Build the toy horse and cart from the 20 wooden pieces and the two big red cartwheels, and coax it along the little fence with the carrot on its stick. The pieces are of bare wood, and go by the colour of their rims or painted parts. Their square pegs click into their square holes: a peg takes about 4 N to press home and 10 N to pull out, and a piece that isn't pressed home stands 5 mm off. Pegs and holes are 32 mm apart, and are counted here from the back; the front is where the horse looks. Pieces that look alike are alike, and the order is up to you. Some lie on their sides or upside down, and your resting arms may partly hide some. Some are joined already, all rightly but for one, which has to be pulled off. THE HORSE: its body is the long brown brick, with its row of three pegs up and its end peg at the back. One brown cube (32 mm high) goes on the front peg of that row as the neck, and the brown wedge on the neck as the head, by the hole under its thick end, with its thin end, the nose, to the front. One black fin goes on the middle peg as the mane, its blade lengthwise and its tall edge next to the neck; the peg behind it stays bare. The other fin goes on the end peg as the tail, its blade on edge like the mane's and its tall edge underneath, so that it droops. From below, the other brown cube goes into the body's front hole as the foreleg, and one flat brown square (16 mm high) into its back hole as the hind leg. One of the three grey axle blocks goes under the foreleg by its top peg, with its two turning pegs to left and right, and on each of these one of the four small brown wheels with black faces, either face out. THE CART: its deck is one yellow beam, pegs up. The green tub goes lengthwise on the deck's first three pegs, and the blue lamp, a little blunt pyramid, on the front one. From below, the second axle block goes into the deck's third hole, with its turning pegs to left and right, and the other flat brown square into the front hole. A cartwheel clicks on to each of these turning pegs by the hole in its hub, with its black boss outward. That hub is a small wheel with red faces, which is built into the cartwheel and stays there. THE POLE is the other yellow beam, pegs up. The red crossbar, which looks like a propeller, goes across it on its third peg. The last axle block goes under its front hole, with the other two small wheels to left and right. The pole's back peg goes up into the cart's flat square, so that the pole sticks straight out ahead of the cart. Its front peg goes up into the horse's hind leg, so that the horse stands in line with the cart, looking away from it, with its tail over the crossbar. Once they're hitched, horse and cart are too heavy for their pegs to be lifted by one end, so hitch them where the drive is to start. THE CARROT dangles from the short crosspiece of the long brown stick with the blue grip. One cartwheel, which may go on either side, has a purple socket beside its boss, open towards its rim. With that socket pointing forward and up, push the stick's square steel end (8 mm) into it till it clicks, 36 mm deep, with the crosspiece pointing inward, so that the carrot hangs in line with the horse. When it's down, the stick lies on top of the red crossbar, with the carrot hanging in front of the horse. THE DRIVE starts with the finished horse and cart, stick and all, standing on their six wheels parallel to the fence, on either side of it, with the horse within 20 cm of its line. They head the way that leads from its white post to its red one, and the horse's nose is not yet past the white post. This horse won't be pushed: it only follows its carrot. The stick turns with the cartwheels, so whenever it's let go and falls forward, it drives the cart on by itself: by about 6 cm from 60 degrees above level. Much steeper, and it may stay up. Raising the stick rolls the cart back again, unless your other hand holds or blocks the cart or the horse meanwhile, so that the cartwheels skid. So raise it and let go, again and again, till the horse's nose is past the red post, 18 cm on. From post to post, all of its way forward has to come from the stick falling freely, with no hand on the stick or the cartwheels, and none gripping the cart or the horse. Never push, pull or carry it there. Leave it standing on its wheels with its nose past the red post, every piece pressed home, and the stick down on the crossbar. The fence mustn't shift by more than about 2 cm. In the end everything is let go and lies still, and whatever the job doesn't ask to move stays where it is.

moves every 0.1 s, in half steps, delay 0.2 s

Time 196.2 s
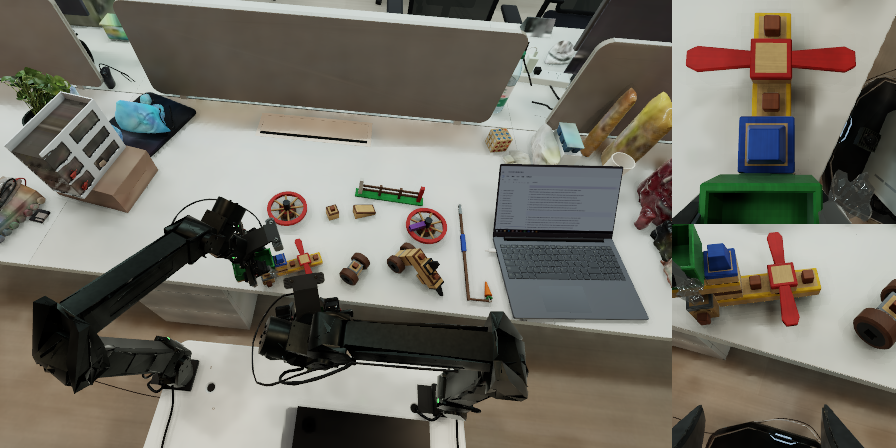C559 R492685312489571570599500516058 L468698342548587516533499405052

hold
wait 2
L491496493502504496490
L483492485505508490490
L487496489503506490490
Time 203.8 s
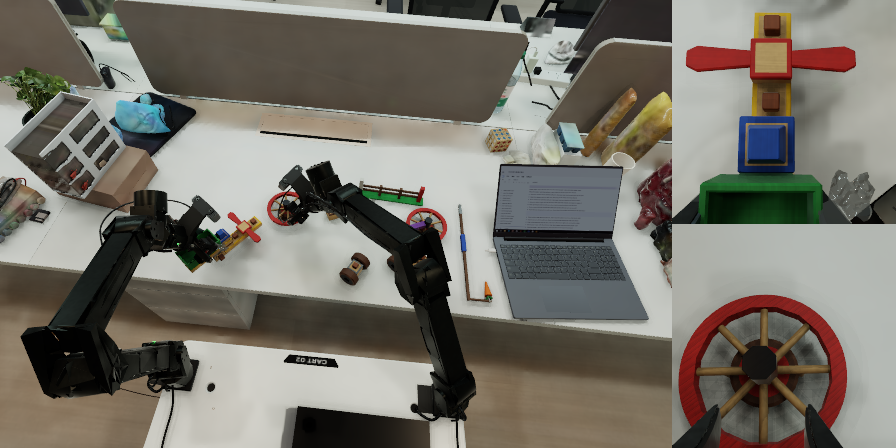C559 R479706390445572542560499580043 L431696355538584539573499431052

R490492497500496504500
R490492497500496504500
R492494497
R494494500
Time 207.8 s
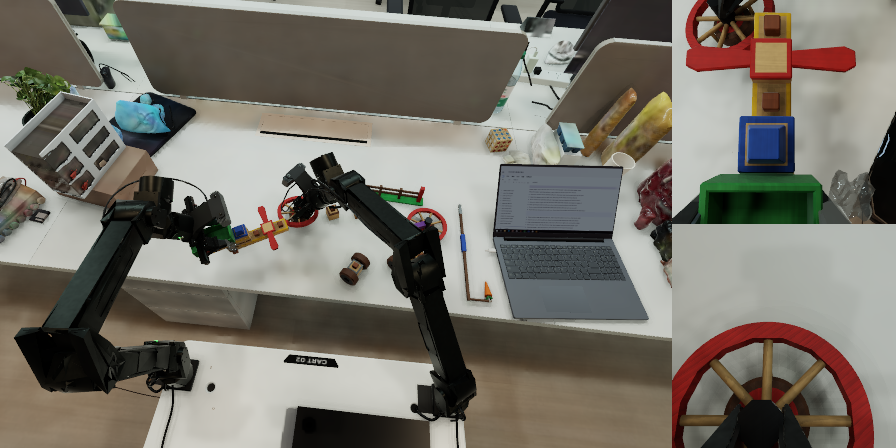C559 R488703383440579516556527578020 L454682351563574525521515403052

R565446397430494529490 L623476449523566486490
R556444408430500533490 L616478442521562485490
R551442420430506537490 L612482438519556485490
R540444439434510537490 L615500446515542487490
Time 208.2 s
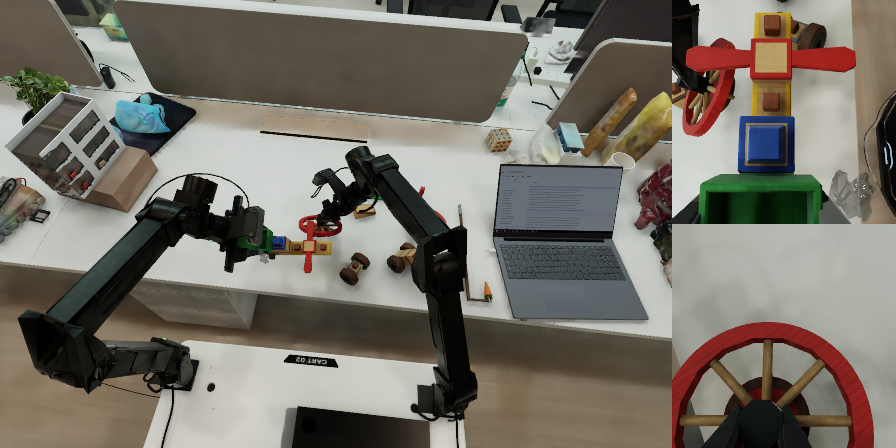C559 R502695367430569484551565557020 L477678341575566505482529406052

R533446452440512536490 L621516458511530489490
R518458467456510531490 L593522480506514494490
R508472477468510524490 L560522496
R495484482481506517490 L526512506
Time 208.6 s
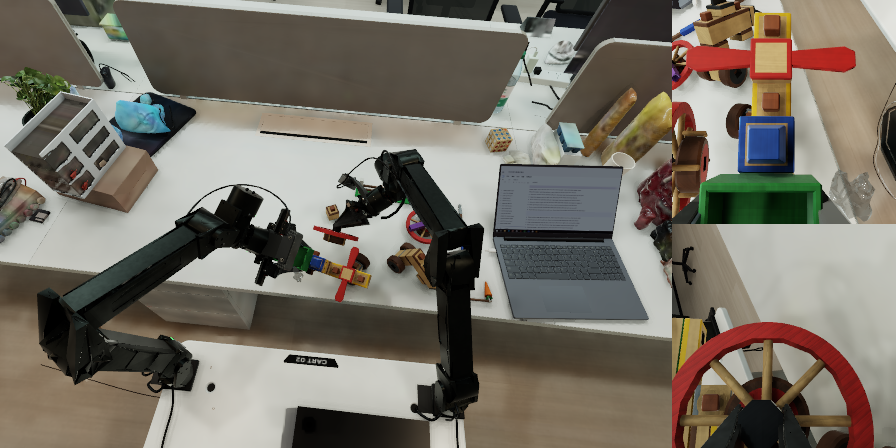C559 R509689360420552472544584532020 L496680333579561494465536414052

R491490483491504513490 L510508505
R485484485497502512490 L502504504
R479482485497500512490 L502504502
R479482487497500512490 L502504502
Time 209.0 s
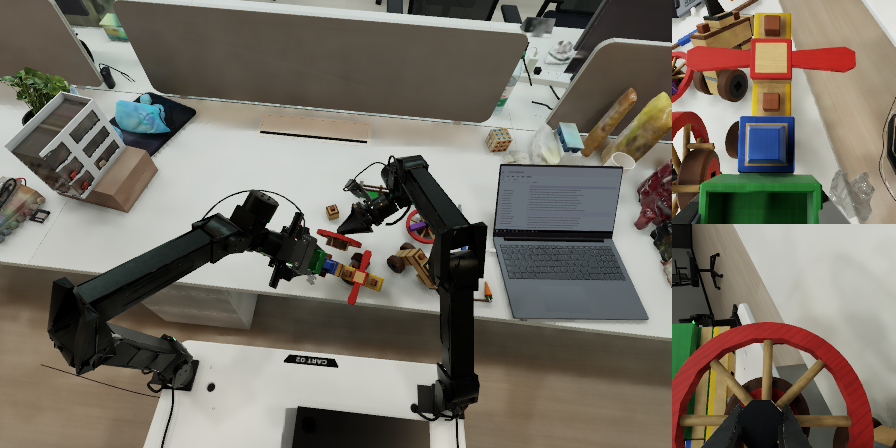C559 R510690357418549470543587525020 L499681334579561495466537413052

R483482489497500512490 L502504502
R488480495497500512490 L500504502
R490480497497500512490
R490480497497500512490
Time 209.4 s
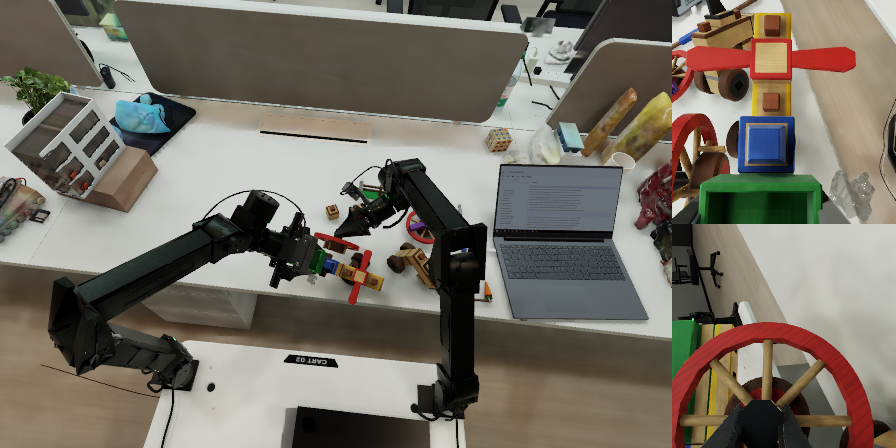C559 R509690356418548470542587525020 L499682334579561496467537413052

R490480497497500512490
R490480499497502512490
R492488499497502508490
R494494498
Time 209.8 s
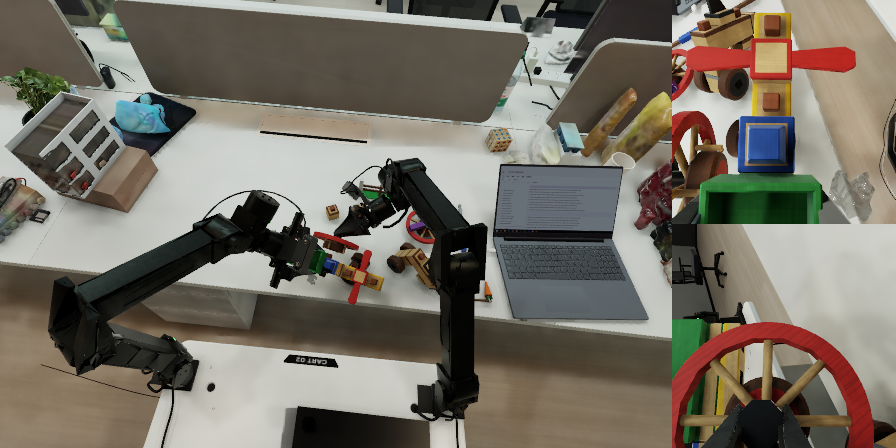C559 R508689356416546470539589525020 L499682334579561496467537413052

R498496498
hold
hold
hold
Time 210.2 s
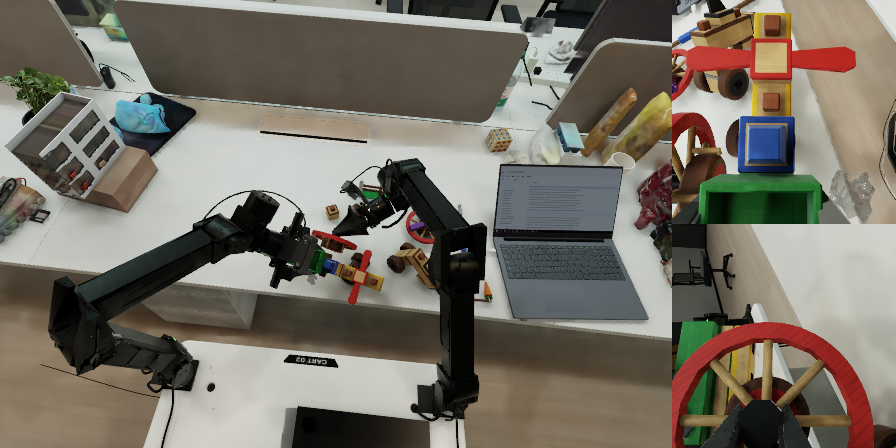C559 R507688355415544469538590524020 L499682334579561496467537413052

R500498496
R499498492502498498490
R497500492
R497504492
R500506494
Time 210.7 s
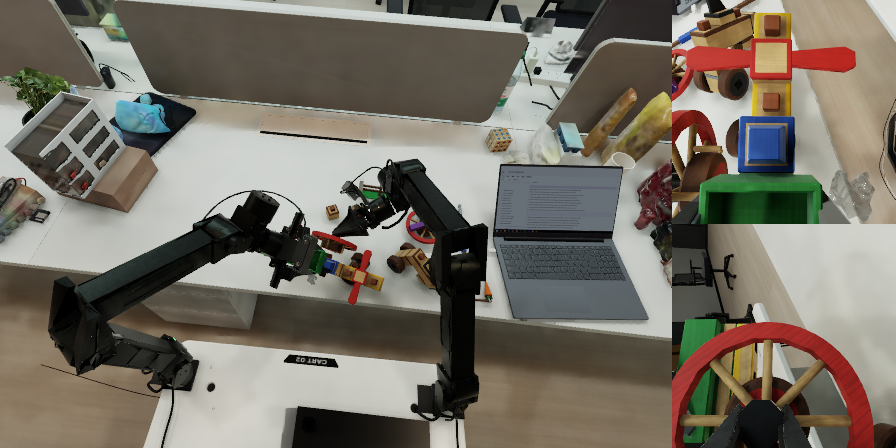C559 R507687354415544469538590524020 L499682334579561496467537413052

R500506496
R500504498
hold
hold
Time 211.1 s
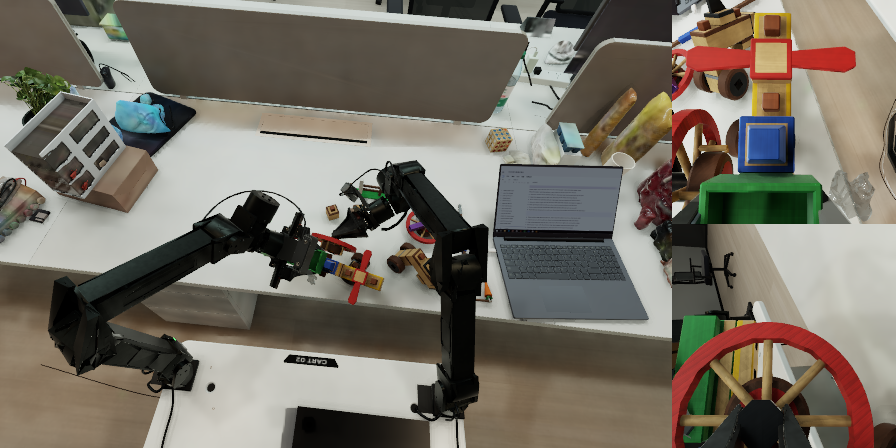C559 R507688353416544469538590524020 L499682334579561496467537413052

hold
R500504498
R500504498
R500504498
R500504496
R500504496
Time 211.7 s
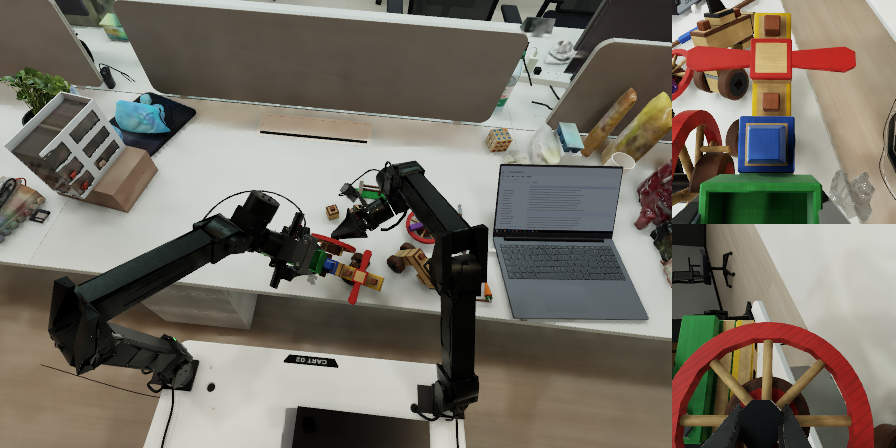C559 R507688353416544469538589524020 L499682334579561496467537413052

R500502496
R500502494
R498504494
R498504494
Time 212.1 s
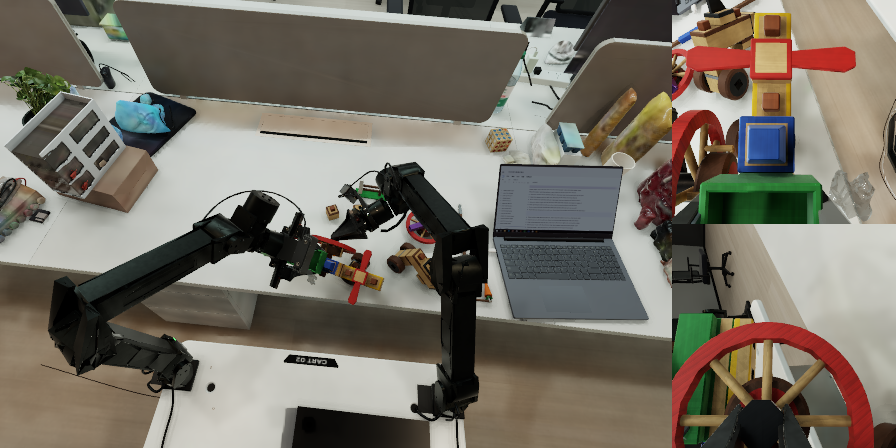C559 R506688352416544469538589524020 L499682334579561496467537413052

R497506492
R497508486496500500490 L503496508504498500490
R495512480492500499490 L503492516508496499490
R496512476488498497490 L506486532516494497490
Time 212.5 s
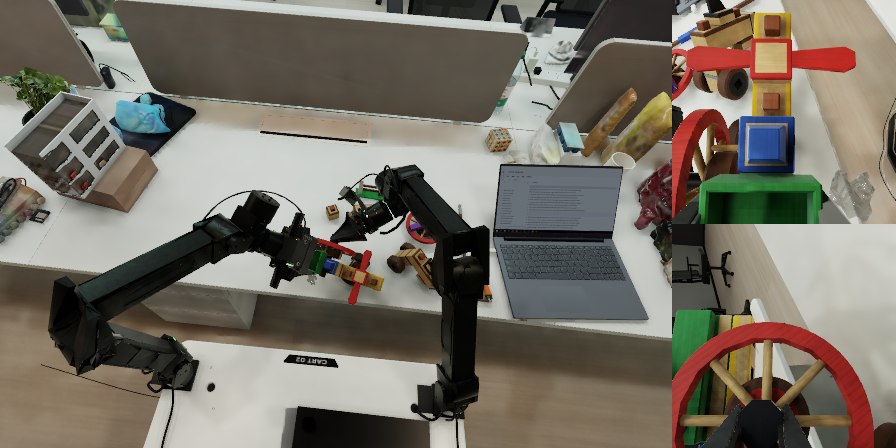C559 R506689351416544469538589525020 L499682333579562495466536413052

R496510474486496495490 L509478545524492494490
R496508476488496495490 L507476546524492494490
R494506478490496497490 L507478540522494494490
R495506480492496497490 L505478538522494494490
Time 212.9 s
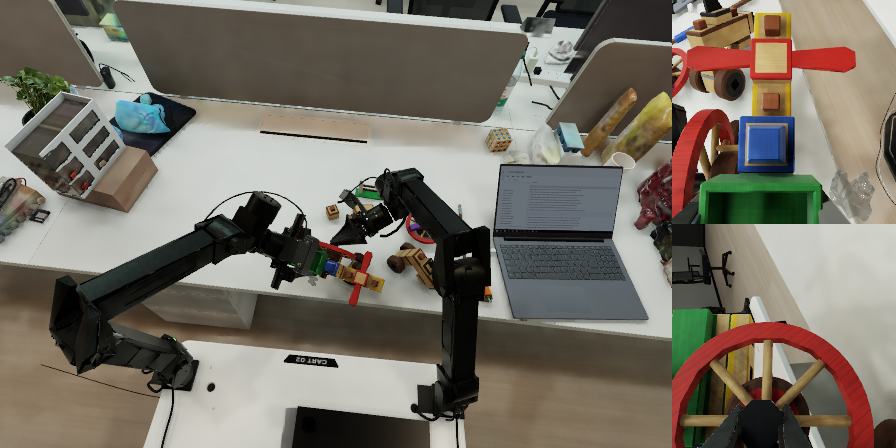C559 R506690350416544468539589522020 L500682333579562495467536413052

R495506480492496497490 L505478538522494494490
R495506480492496497490 L505478538522494494490
R495506480490496497490 L505478538522494494490
R495506480490498497490 L505478538520494495490
R495506480492498497490 L505478538520492495490
R495506480492496497490 L507478538520492495490
R497504482492496497490 L507478538522492494490
R497504482492496497490 L507478538522492494490
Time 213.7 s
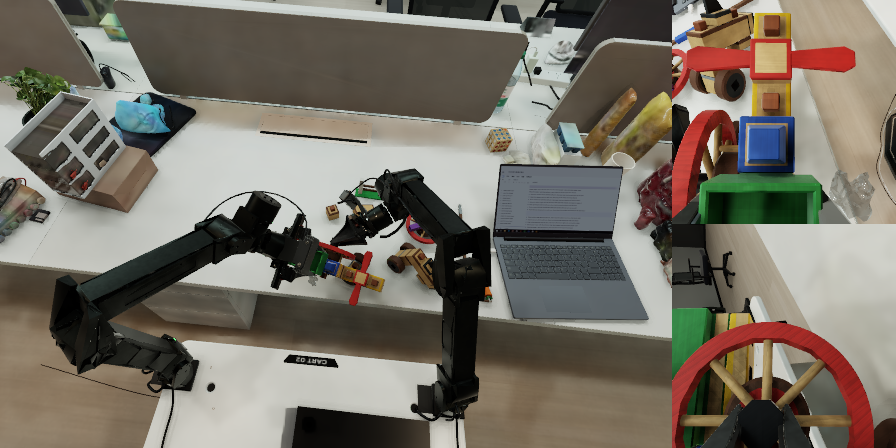C559 R506690350416544469539589522020 L500682333579562495466536413052

R495506480490496497490 L505478538522492494490
R495506480490496497490 L505478538522492494490
R496500494498498500490 L501488516510498497490
R497494508504500502490 L498498494498502500490
R497496508504500502514 L498498494
R498498504502500502511
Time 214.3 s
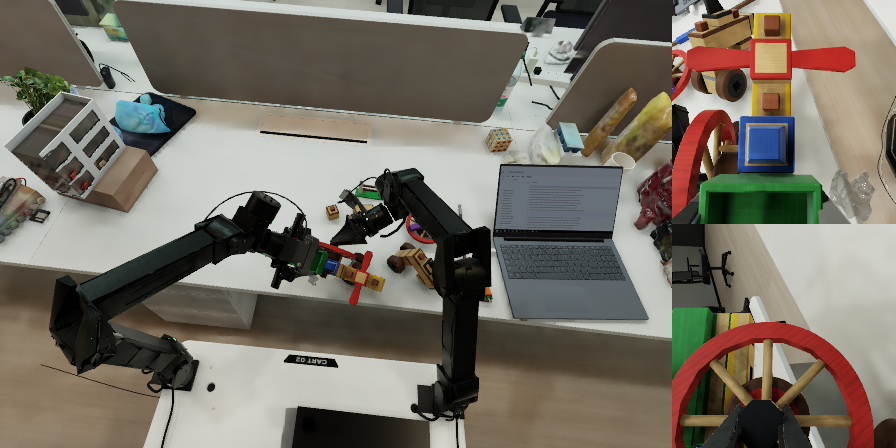C559 R506690350416545469539589524020 L500682334579561495467536413052

R498498504500500502508 L500498496
R503502508 L501496490
R503502508 L503496488496504498490
R503504508 L501496488496504498490
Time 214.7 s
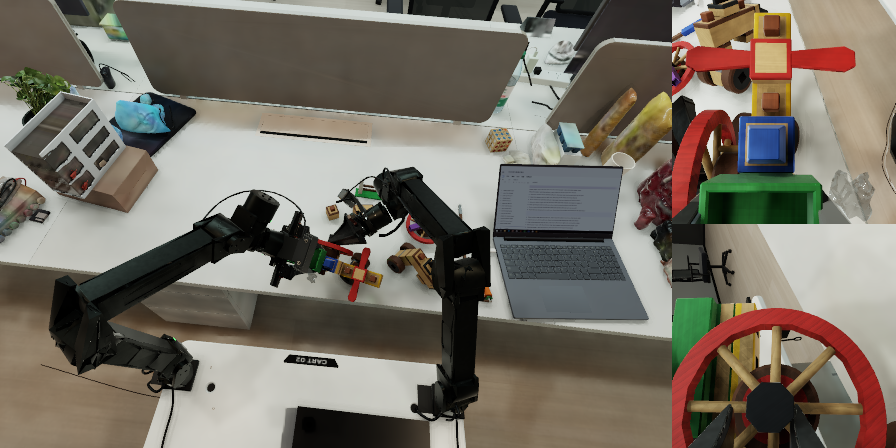C559 R505689350416544468538589524029 L499682335578562498468537413052

R515496513 L501496488
R525490516 L501496490
R535490516506498500500 L504496494
R537494513508496497500 L502496500
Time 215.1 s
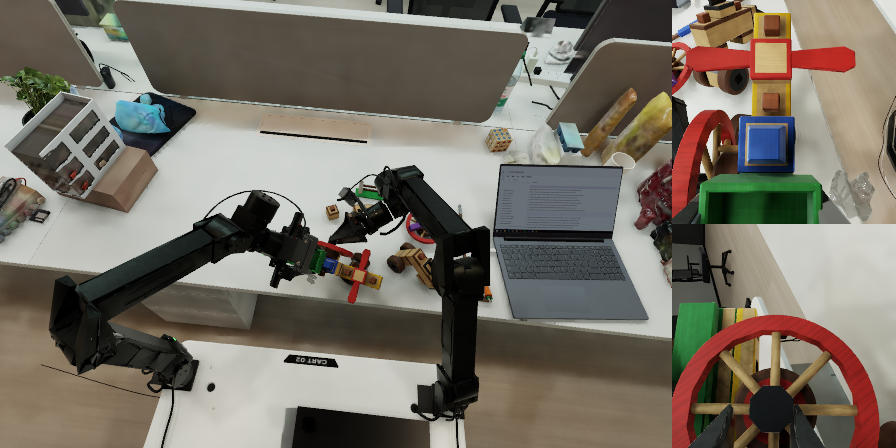C559 R507688352416544469538589525029 L499682334578562496467536413052

R537514513521488490512
R539530515533484486512
R552544522547474479507
R562548530556470476500
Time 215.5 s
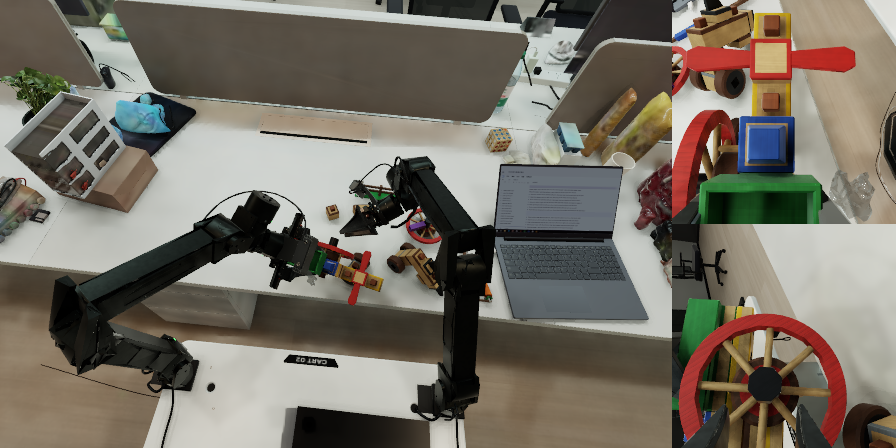C559 R514688355418550471538585537040 L499682333578562495467535413052

R574550533558464472500
R577548535558460470500
R583544536556456468500 L502496506494496500490
R587542538554454468500 L503492512490492503490
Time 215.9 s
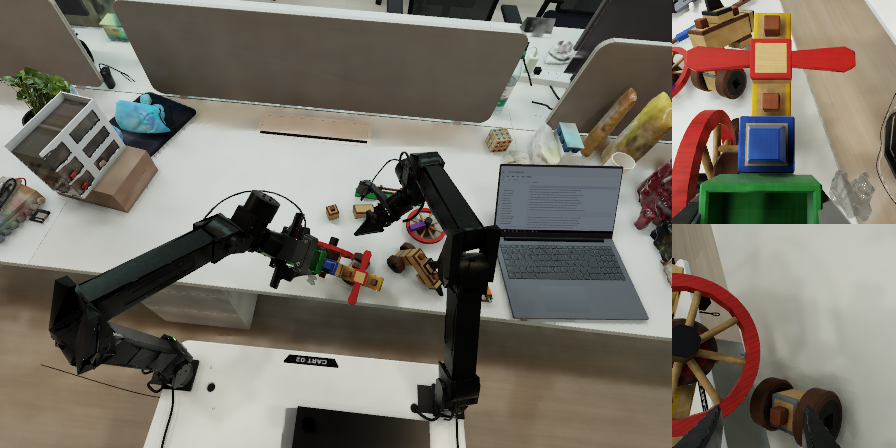C559 R526695361432570477538560571041 L499682334578562495467536413052

R591536540550452466500 L506488526478482506490
R597532541548452463500 L506488536467474510490
R601528539541450459500 L507484550455464513490
R605522539539448457500 L506482556449456516490
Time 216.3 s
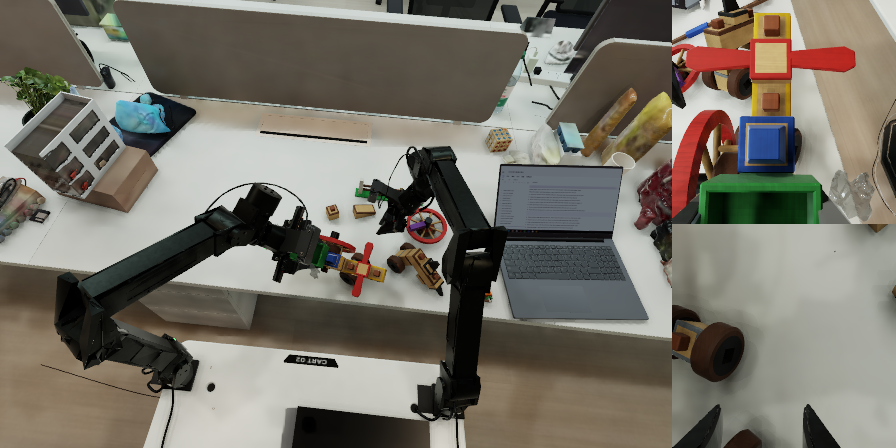C559 R542701368453587486522527594041 L501678338578562496474527407052

R609516539533446456500 L501488550451458515490
R613512538529444454500 L497494542455462515490
R604506531521450456500 L496504526467472514490
R594502526515456459500 L495508514477480512490
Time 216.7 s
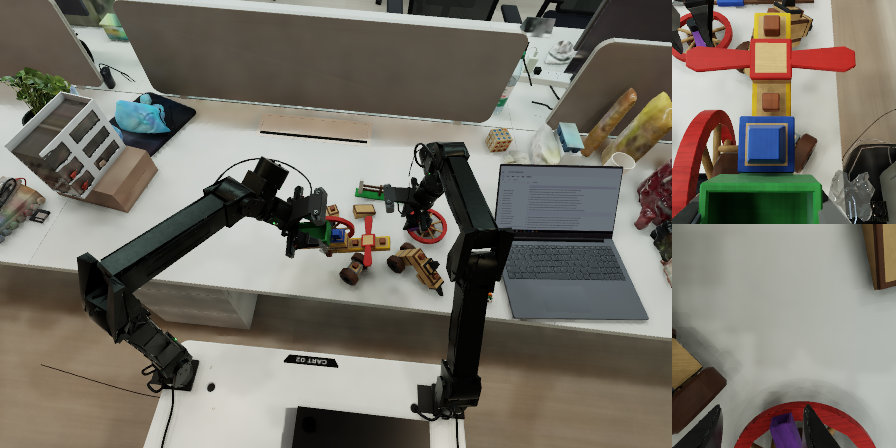C559 R562704375482598496489502599041 L503673350575566496499495400052

R569500519510468469500 L494510504487490509490
R549500513506478477500 L494510502494494506490
R528502506503490486500 L494512500498496506490
R518502505501496490500 L494512500498496506490
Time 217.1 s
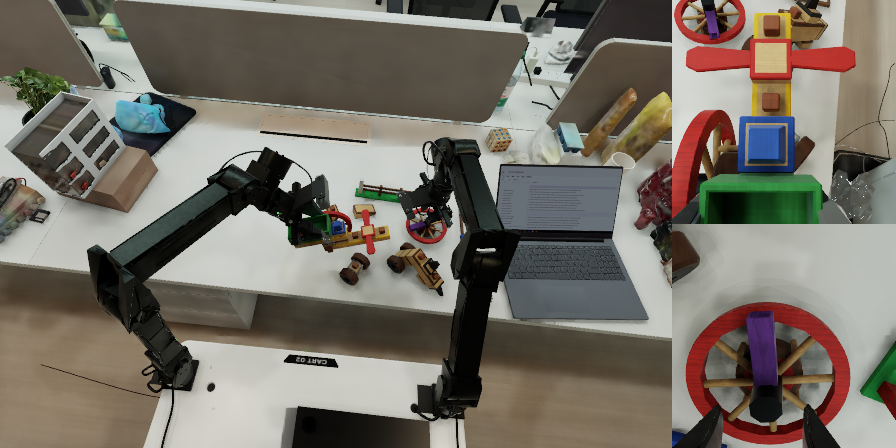C559 R573703378496600501471498596041 L503672351574567496505488401052

R512500501500500494500 L494512500
R512500501 L494510500
R512504499 L496508498
R510504499 L498506498
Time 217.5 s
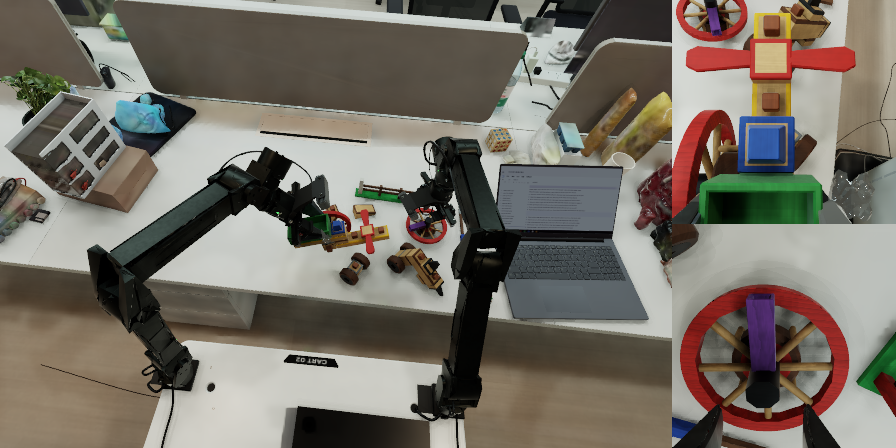C559 R573703379498600501469498595041 L503673351573568497506489401052

R508504499 L498504498
R506502500
hold
hold
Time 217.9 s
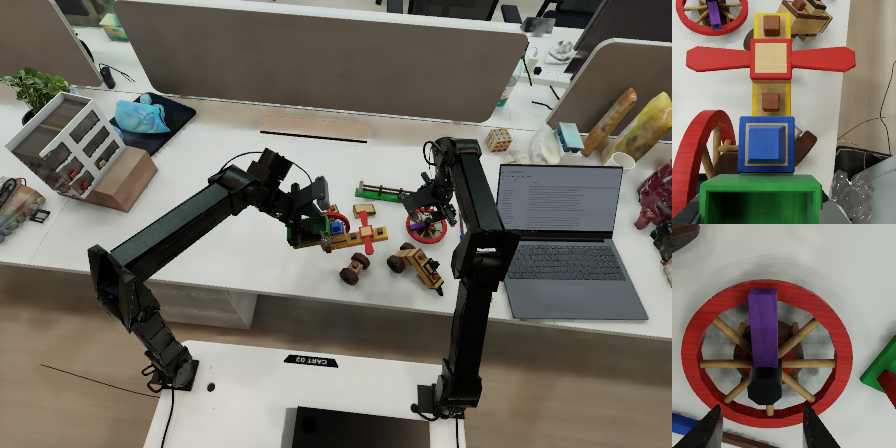C559 R574703379500600501469499595041 L502674351572569497507488401052

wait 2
R500514500
R500526500
R500532502
R500532506
